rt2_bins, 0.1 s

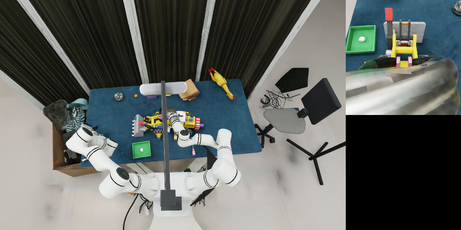R 446 57 156, -1 72 -70, 100 1 0, 24, tips -5 92 120, -20 114 148, -18 82 83, -33 77 73, -53 77 67. L 423 493 134, 72 -19 -67, 26 97 1, 26, tips -5 93 136, 14 116 159, 19 77 104, 39 77 99, 54 76 80. Camera -154 7 1356, 45 -3 -89, -6 -100 0

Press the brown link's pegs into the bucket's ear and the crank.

0 128 128 128 128 128 128 255 128 128 128 128 128 128 128 128 128 128 128 128 128 128 128 120 132 125 128 127 137 169 128 128 128 128 128 128 128 128 128 128 128 128 128 128 128
